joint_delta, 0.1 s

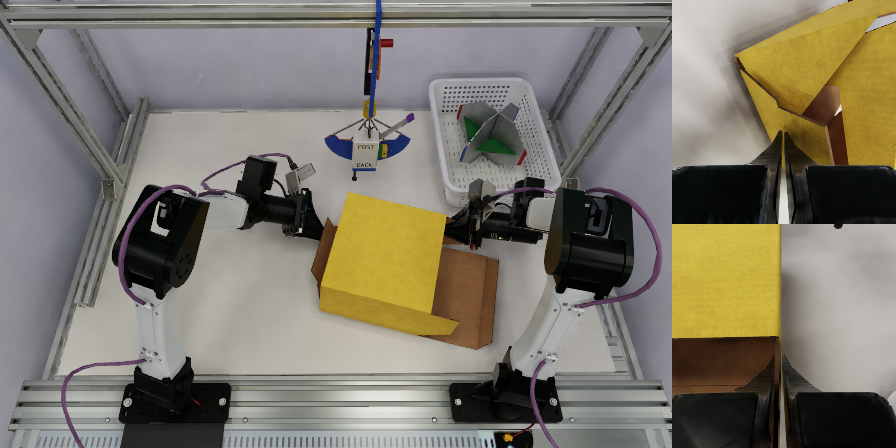R joints -12 113 56 -22 -80 -77, 350 -215 69, 24 96 -16, 97 -24 -5, 2. L joints -20 116 63 4 54 -21, 341 30 58, 9 -88 -46, -40 -45 80, 0. Camera -167 1 954, 51 1 -86, 0 -100 -1

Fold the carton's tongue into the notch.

R505491488507516484498 L484525475640540402500
